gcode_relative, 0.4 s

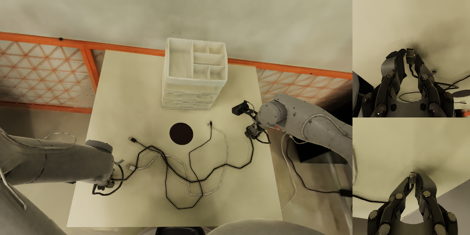R 490 -223 18, 0 -1 -100, 54 -84 0, 10. L 270 354 24, 0 0 -100, 99 -11 0, 15. Camera 125 211 863, 44 -11 -89, 2 -99 14

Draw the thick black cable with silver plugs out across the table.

T1 G91 G1 X-1.4 Y-14.9 Z74.7 A0.0 B0.3 C-15.2 S0.0
T2 G91 G1 X3.6 Y11.8 Z75.2 A0.0 B0.5 C-0.5 S0.0
